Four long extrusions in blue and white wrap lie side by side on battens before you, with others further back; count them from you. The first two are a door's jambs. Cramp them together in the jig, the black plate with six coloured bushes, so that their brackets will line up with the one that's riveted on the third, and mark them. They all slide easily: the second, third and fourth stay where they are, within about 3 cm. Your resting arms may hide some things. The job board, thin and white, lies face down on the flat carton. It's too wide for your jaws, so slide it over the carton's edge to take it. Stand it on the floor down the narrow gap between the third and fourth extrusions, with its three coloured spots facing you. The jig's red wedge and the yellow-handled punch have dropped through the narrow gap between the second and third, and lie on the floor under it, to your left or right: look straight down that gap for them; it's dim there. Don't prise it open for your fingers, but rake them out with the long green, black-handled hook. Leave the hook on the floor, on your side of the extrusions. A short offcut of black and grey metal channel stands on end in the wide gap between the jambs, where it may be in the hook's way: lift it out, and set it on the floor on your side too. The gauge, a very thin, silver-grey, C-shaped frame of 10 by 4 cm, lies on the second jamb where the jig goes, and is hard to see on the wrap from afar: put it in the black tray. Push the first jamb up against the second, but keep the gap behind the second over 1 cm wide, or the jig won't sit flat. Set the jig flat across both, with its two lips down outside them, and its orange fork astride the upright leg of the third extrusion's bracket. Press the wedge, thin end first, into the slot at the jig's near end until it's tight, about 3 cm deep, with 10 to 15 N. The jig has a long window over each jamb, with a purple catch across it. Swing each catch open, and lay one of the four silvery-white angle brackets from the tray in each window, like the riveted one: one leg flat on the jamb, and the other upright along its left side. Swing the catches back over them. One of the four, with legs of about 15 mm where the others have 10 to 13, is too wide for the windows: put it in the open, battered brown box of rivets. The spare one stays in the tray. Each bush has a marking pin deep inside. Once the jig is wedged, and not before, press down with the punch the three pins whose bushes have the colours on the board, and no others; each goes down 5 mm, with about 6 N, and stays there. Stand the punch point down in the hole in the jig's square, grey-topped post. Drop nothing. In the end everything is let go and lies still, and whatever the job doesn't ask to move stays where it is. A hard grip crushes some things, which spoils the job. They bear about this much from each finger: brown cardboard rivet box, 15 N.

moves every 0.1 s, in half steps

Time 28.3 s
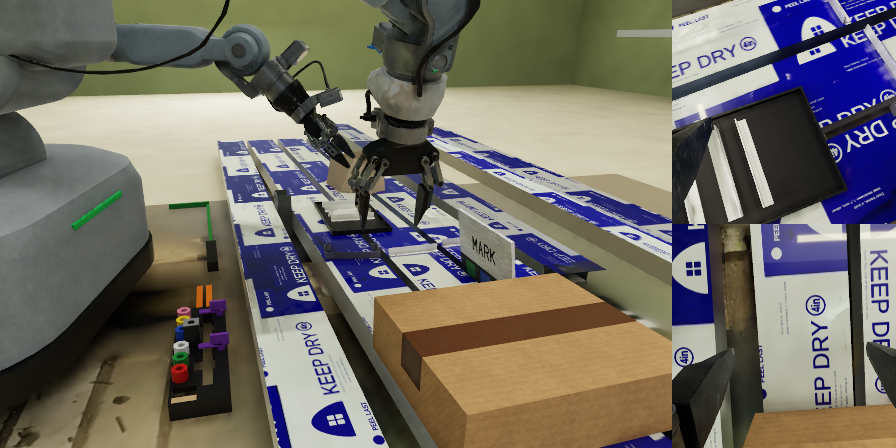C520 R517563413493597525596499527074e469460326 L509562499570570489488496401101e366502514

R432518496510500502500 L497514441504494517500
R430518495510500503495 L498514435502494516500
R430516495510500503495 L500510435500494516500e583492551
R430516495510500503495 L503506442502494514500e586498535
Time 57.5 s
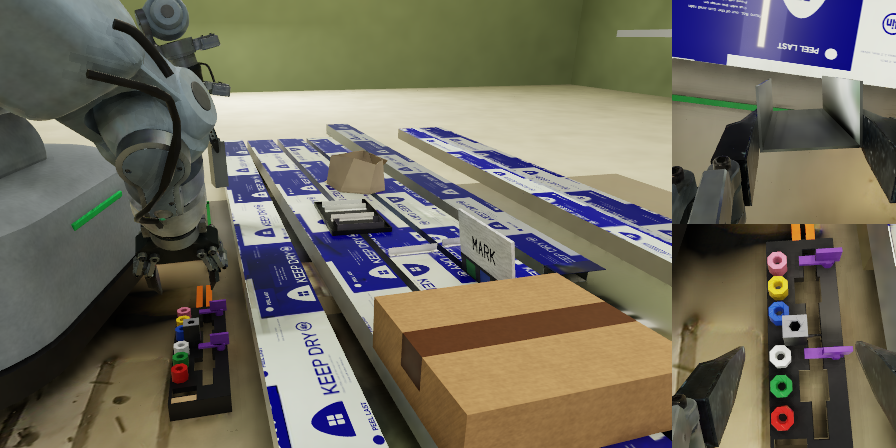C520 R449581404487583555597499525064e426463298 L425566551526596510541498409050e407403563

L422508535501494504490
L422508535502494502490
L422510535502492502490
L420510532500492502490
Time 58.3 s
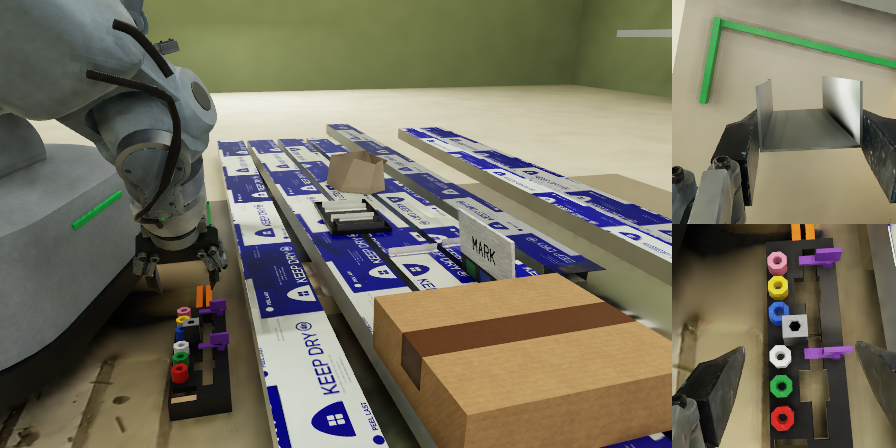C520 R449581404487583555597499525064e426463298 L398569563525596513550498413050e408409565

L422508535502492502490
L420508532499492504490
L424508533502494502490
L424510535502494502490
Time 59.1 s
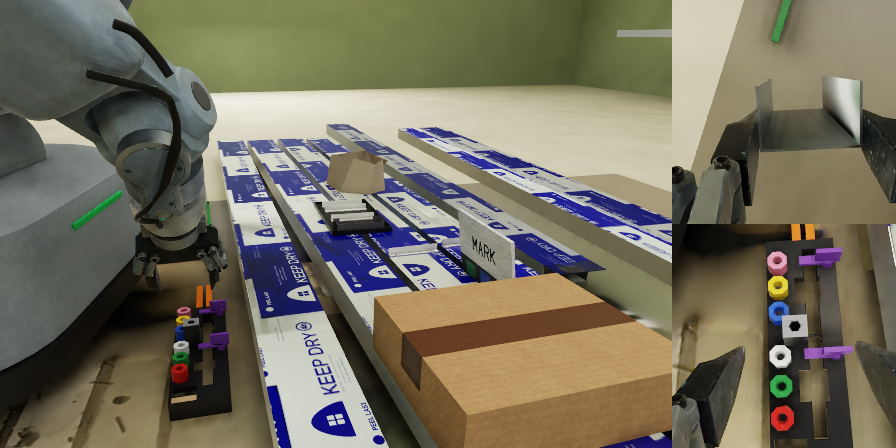C520 R449581404487583555597499525064e426463298 L372576574524596515557498418050e404425567

L447548526
L456544522
L467534517
L476528513
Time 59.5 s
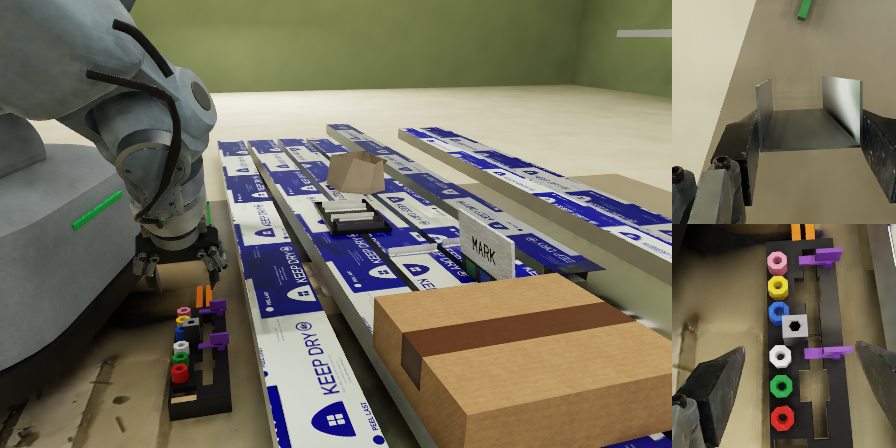C520 R449581404487583555597499525064e426463298 L366584577524596515557499418050e401436567

L480526509
L485524504
L489520504
L491514505
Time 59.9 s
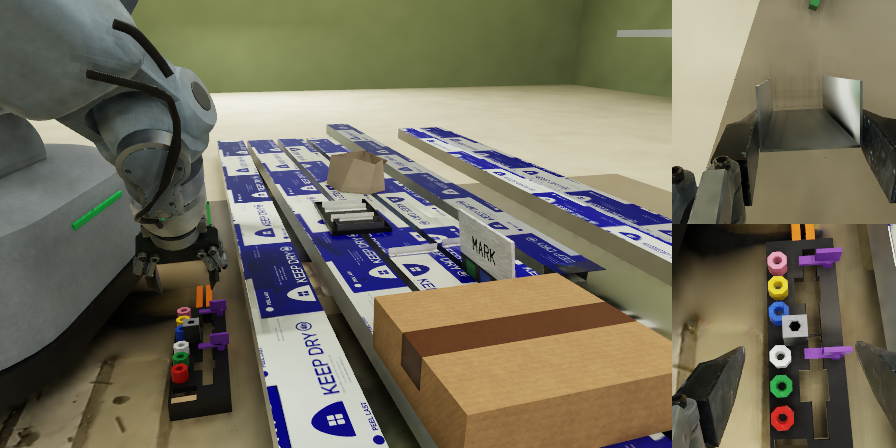C520 R449581404487583555597499525064e426463298 L364588578523596515557499418050e399440567

L493514503
L494514501
L496516501
L495516503
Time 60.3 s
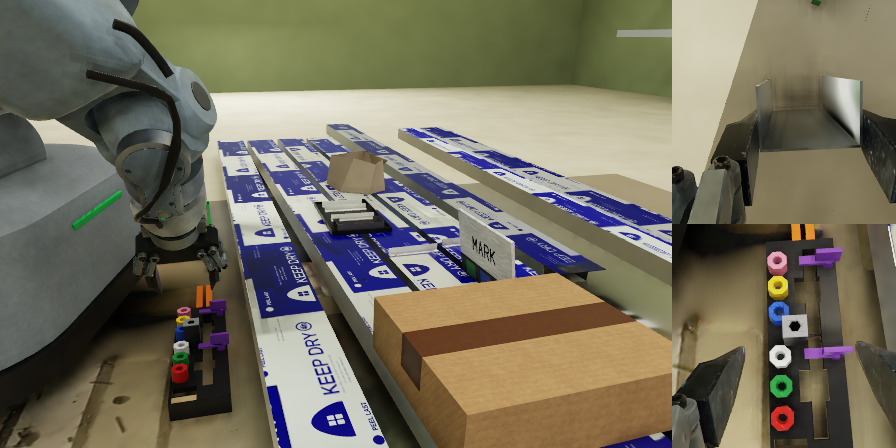C520 R449581404487583555597499525064e426463298 L363591578523596515557499418050e398442566

L498510502
L498504502
hold
hold
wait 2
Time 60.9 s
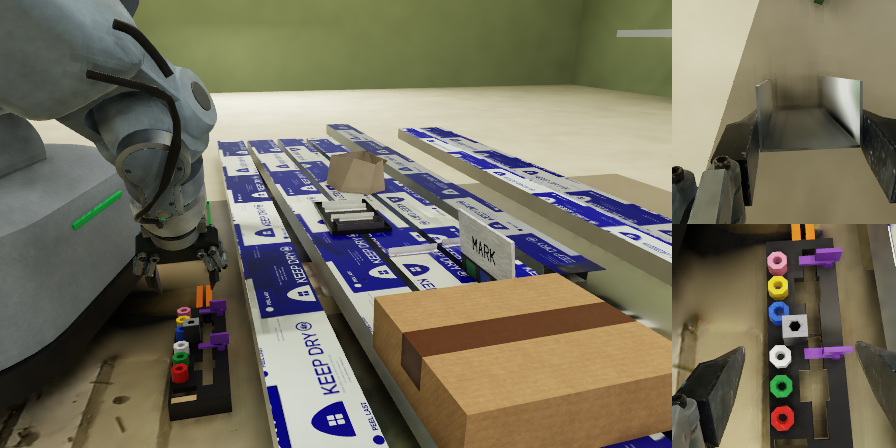C520 R449581404487583555597499525064e426463298 L363592578523596515557499418050e398443566

L498500500500500502523
L498500500500500502523
L502500500500500500518
L502500500500500500505
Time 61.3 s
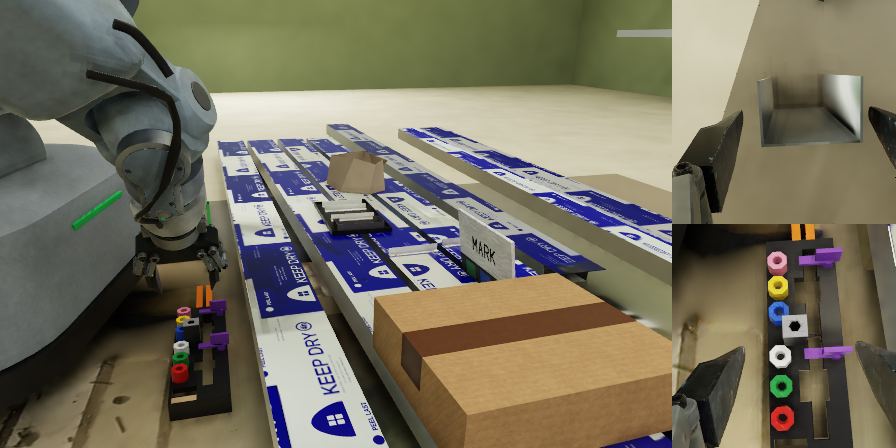C520 R449581404487583555597499525064e426463298 L363592578522596515557500418071e398442566

hold
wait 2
L500464500
L500430500
L494412501
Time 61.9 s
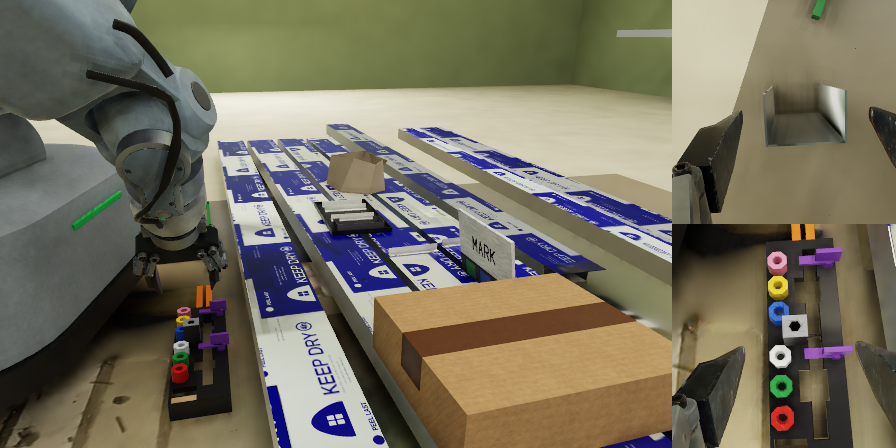C520 R449581404487583555597499525064e426463298 L365584579523596515557500418071e400436567

L489414490
L489448490
L489482492
L493500493
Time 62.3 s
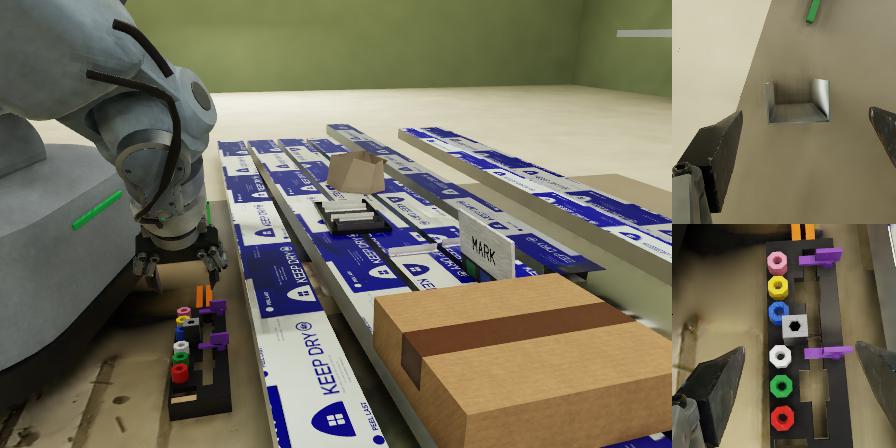C520 R449581404487583555597499525064e426463298 L364575579523596515557499418071e403429567

L494500497
L494500499
L494500499
L496500499
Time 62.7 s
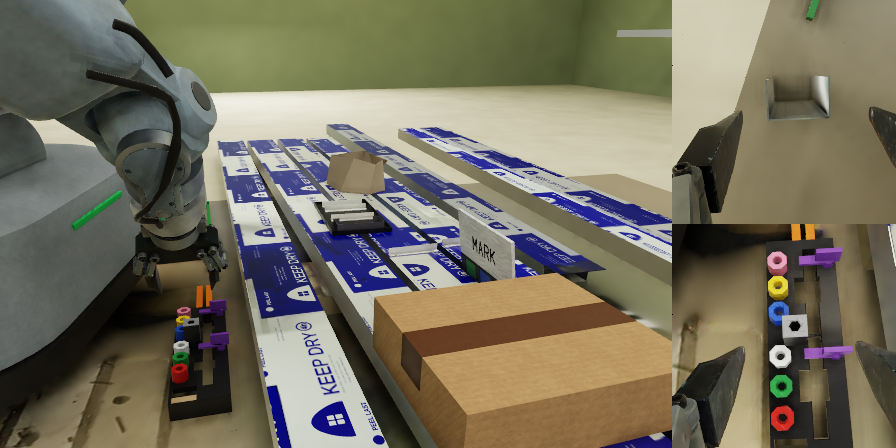C520 R449581404487583555597499525064e426463298 L363575578522596515557499418071e403429567

hold
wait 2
L519502481
L539504459500504500500
L559506444498506498494
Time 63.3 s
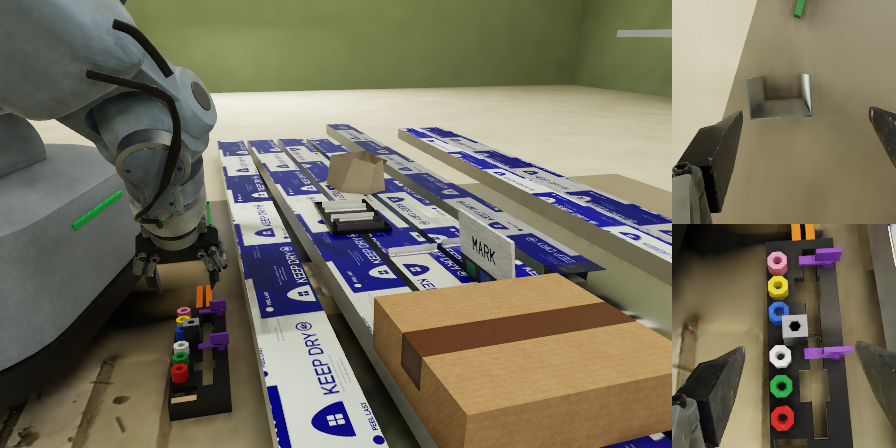C520 R449581404487583555597499525064e426463298 L366575574521597515555501416071e404427567

L561506445498506500494
L561504445498504500493
L561504443498504498500
L559506442496506497495
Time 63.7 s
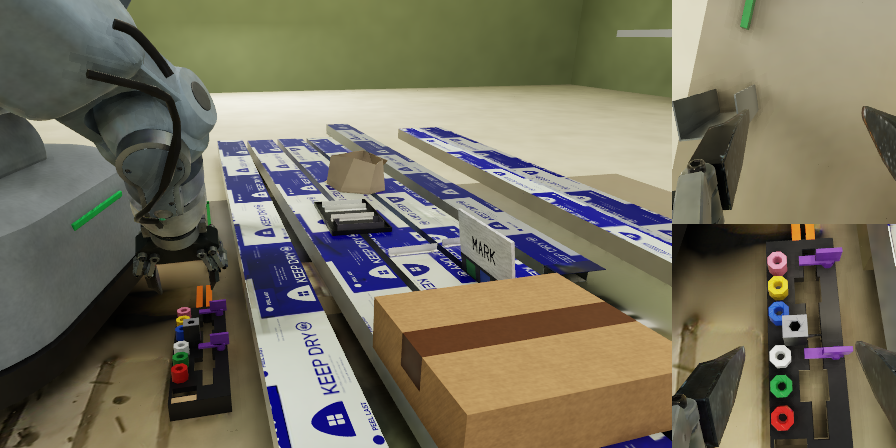C520 R449581404487583555597499525064e426463298 L376576563521597513551501414063e405423567

L559506442496506499500
L561504447498506500495
L561504443498506498500
L561504445498504498495
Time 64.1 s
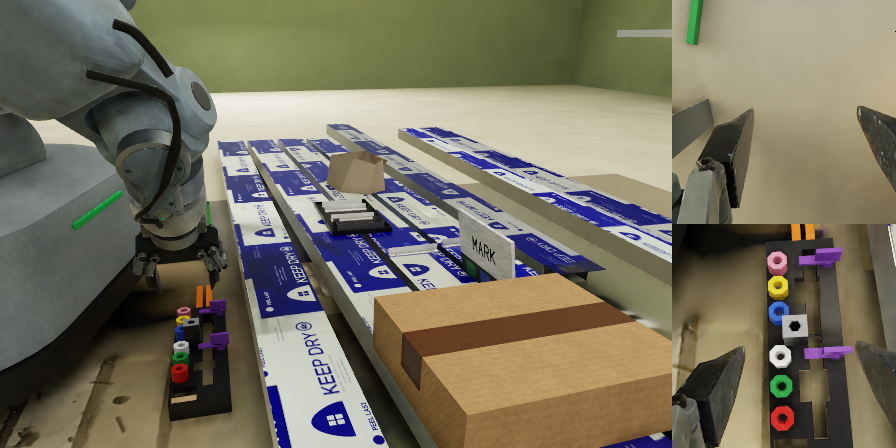C520 R449581404487583555597499525064e426463298 L386577553521597511547500412058e405421567

L559504444498504500500
L561504445498506500494
L561504443498506500500
L561504443498506498494
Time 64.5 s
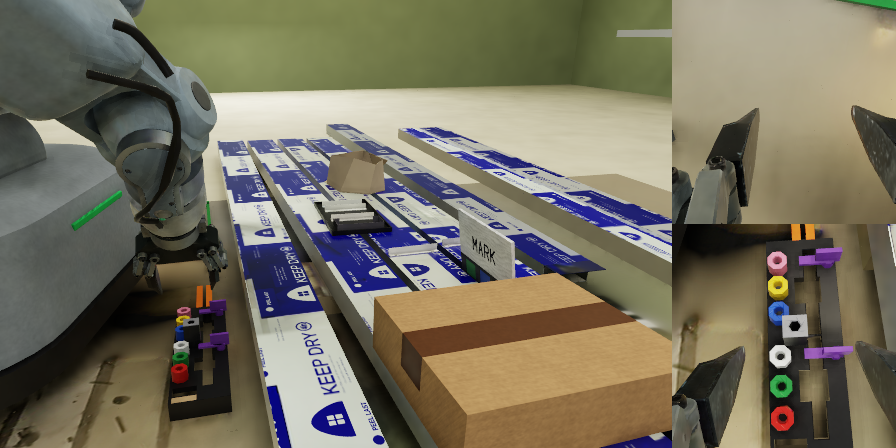C520 R449581404487583555597499525064e426463298 L396578543520597511543501410052e405421567

L562504441496506497500
L559504442498506500495
L561502443498506498500
L562502439496506497495
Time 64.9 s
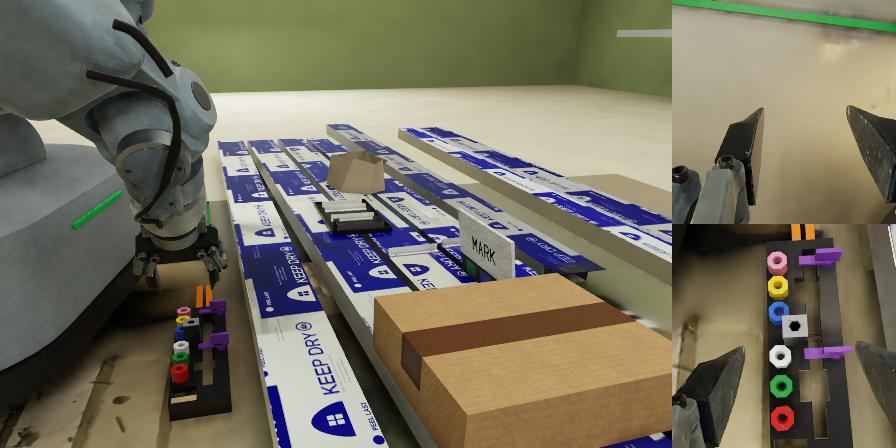C520 R449581404487583555597499525064e426463298 L406579533519598509539501408047e404424567

L559504442498506500500
L563504443498506500495
L564502441496506497500
L563502445498506498495
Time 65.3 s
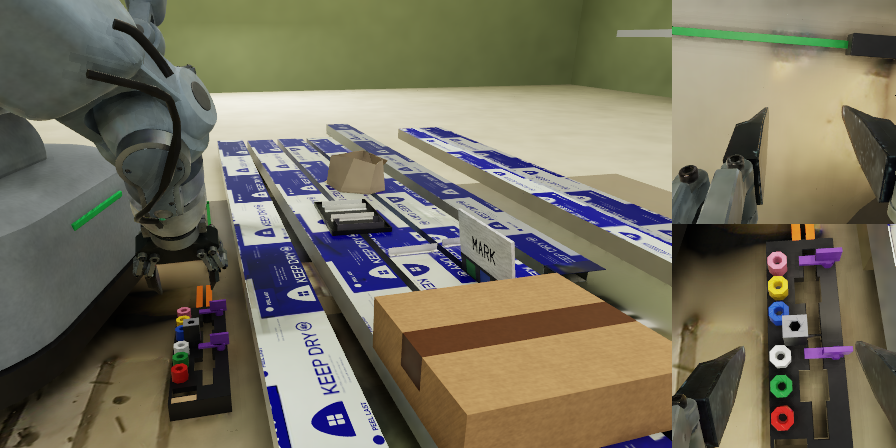C520 R449581404487583555597499525064e426463298 L415580523518598507535501406041e402430567

L561502445498506498500
L563502443496508497494
L561502445498508500500
L542498466
